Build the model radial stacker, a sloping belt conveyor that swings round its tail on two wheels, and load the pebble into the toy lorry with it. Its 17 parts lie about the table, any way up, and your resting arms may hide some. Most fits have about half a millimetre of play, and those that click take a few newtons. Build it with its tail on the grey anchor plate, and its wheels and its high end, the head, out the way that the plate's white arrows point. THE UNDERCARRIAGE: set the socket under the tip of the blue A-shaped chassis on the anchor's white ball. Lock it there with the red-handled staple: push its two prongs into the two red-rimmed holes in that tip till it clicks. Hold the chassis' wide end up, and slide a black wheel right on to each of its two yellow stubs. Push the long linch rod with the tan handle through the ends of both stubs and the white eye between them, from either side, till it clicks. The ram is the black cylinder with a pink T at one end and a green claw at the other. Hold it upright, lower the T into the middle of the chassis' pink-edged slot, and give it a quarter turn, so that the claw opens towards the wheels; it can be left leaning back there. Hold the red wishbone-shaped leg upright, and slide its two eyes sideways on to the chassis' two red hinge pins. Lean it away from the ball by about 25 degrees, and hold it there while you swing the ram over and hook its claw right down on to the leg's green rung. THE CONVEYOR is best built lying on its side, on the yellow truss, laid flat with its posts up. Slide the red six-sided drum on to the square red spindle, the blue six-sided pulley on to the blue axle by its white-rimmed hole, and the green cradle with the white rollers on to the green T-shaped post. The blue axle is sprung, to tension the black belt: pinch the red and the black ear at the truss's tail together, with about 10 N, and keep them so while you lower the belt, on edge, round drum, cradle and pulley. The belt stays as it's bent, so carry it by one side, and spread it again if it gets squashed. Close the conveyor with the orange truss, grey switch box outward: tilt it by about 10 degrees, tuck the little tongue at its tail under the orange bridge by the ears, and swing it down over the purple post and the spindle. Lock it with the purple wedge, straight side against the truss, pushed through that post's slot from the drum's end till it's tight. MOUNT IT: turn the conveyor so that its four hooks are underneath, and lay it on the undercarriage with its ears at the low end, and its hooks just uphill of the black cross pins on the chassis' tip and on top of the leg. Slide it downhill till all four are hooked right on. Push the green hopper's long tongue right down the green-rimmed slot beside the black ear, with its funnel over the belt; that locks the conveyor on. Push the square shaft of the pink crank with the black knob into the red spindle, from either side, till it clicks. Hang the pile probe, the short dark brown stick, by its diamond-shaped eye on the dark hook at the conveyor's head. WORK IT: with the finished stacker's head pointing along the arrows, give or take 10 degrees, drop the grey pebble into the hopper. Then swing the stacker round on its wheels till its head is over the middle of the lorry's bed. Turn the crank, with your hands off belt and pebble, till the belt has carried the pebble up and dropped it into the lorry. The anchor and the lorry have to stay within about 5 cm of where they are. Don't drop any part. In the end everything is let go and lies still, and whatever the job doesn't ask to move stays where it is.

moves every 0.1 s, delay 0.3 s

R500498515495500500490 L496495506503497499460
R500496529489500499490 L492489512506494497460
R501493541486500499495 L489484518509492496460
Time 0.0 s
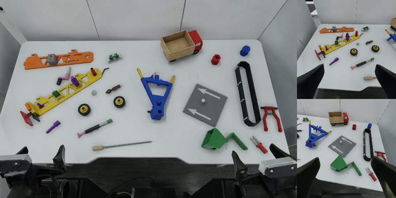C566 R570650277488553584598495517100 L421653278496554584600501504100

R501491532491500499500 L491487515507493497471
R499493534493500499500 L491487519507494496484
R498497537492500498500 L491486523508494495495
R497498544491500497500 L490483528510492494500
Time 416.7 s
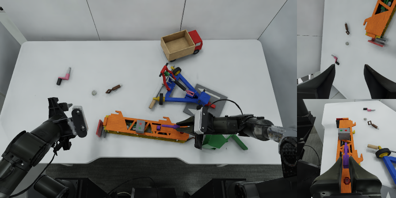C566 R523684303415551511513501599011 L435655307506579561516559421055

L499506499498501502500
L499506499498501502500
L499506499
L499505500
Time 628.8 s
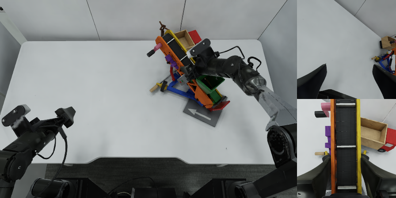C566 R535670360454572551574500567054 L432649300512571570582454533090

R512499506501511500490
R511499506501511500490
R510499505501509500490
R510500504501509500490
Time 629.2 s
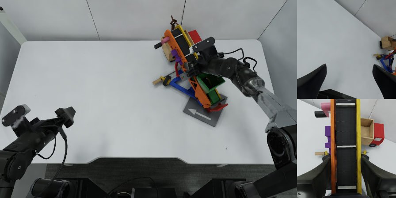C566 R539670363464573559586500551054 L432649300512571570582454533090

R510499504501510500490
R508500503501508500490
R507500502501506500490
R505500501501503499490
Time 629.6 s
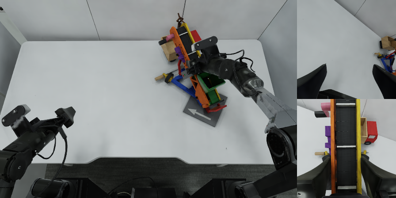C566 R542670365470573562590500543054 L432649300512571570582454533090

R503500501
R502500500
hold
hold
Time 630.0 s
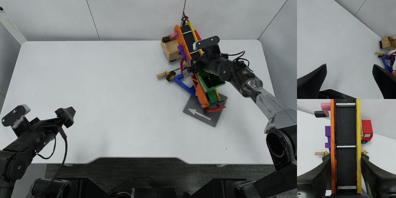C566 R543670365474573564593500537054 L432649300512571570582454533090

hold
hold
hold
hold
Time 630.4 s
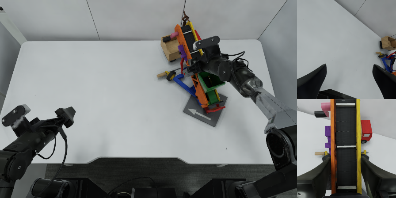C566 R544670365475573564593500536054 L432649300512571570582454533090

hold
hold
L502491513507498496460
L504482527514496493460
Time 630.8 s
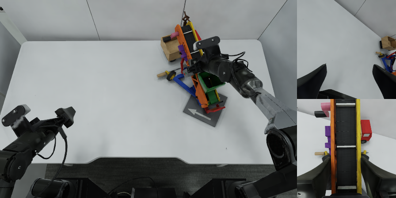C566 R544670365475572564593500536054 L432649300512571570582454533090

L509482539517495490464
L514487543516496488484
L516493541512497488494
L519501538509499489500
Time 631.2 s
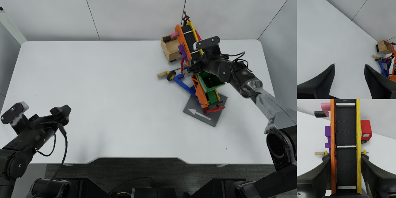C566 R544670365475572564593500536054 L432646304512564576580449531052

L522505537507500490500
L525509537506500489500
L518507525504500493500
L519508523504502493500
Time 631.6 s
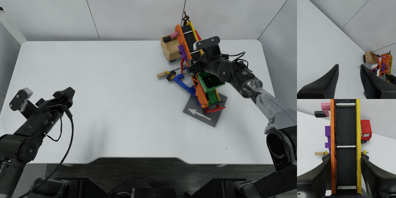C566 R544670365475572564593500536054 L437644318516552584571435526041

L523512525503503493500
L528513529504504491500
L521510520502503493500
L522510519502503493500
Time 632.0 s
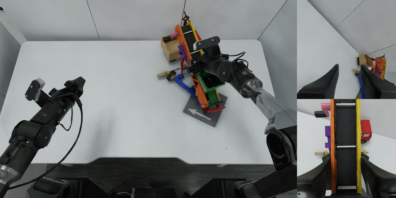C566 R544670365475572564593500536054 L443647328521547586565428524041

L525510521503504492500
L531512527503504490500
L524505519503504492500
L526503519504505493500
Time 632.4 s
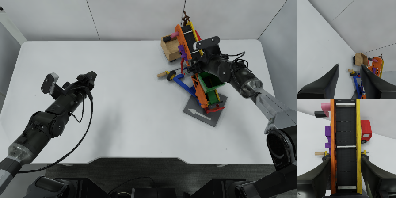C566 R544670365475572564593500536054 L451653336526546585560423523041

L530505521504505492500
L535508525504505490500
L537508526504505489500
L537507526504505488500
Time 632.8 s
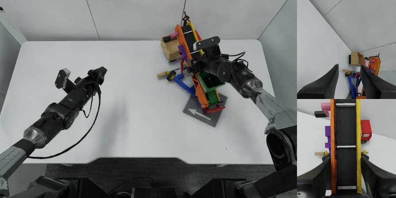C566 R544670365475572564593500536054 L458657343532542585554418520041

L538507526504505488500
L539507525505505488500
L539506525506505489500
L539506524506505489500
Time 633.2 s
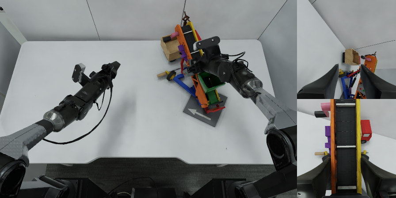C566 R544670365475572564593500536054 L469662352540537584545412517041

L539505525506505488500
L538504525506505487500
L538503524507506487500
L539501524508506487500
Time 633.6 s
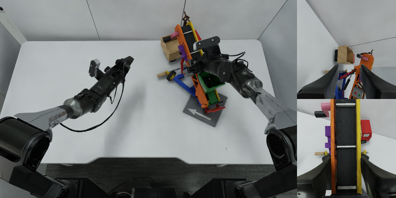C566 R544670365475572564593500536054 L481667360548529583536407512041

L538500523508506487500
L535498521508506488500
L528497515507505490500
L524495511507504491500
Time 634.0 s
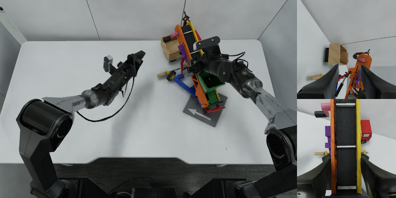C566 R544670365475572564593500536054 L492671370554518582523403505041

L521493509507504492500
L519492508506503493500
L516492507506503494500
L514492504505503495500
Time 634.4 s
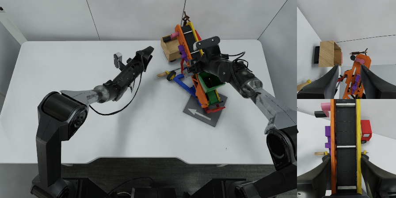C566 R544670365475572564593500536054 L500673376559507581513401499041

L513493503505503495500
L512493502504502496500
L512493502504502496500
L512492502504502496500
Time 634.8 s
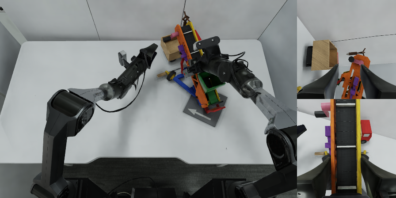C566 R544670365475572564593500536054 L504674380560500580507400495041

L510492501504502497500
L508493499503502498500
L506493498502502498500
L505493497502502498500
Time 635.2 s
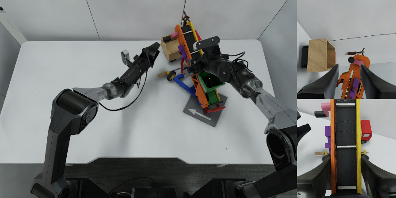C566 R544670365475572564593500536054 L507674381561496579504400492041

L504492497
L504493497
L504494497
L503495498
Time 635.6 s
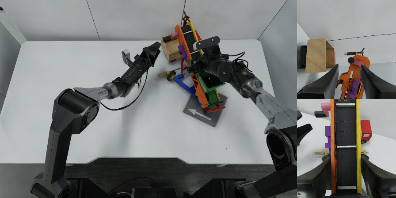C566 R544670365475572564593500536054 L507674382561495579503400492041

L502496499
L500497500
L500497500
L500498500
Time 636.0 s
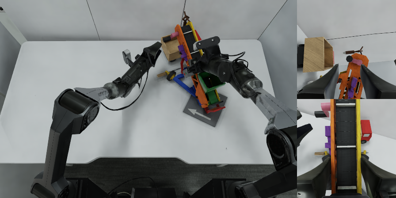C566 R544670365475572564593500536054 L508673381562494578502400490041

L499498500
L500498500
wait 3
L506498507502499500500
L512498513504499499500
L512501512503499500500
L510509512
L508513513
L507513513498499502500
